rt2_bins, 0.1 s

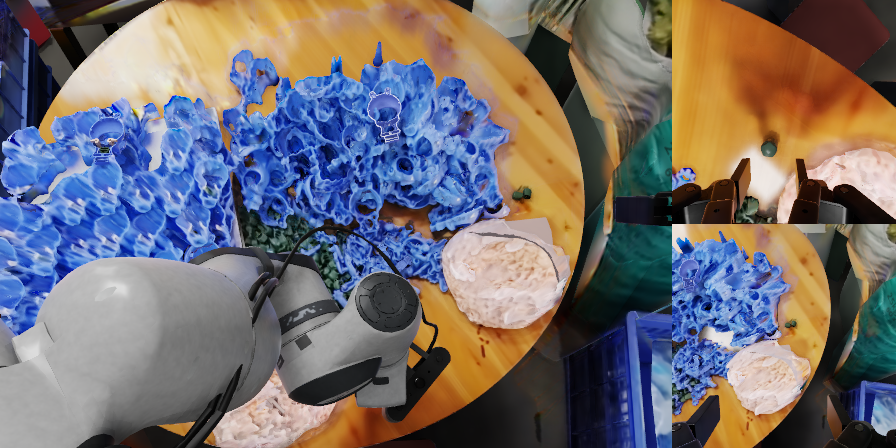R 353 -360 410, 48 2 -88, 0 -100 -2, 88. L 258 -41 56, 0 1 -100, -71 71 0, 41. Camera 73 18 965, 44 -2 -90, -4 -100 0

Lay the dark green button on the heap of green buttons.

0 128 128 128 128 128 128 0 128 128 128 128 128 128 137
